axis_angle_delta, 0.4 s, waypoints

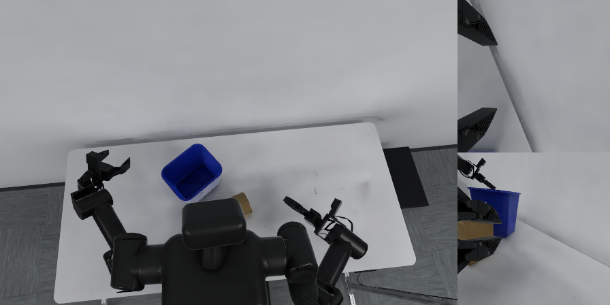R 239 -321 189, 66 67 -35, -13 -36 -93, 23. L 494 435 236, 76 -32 -56, -39 -92 -1, 103. Camera -10 -43 1512, 35 -2 -94, -6 -100 0

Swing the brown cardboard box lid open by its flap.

right position: -7.4 11.7 -1.0; rotation: 0.91 0.36 -0.20 16.5; gripper: 1.6
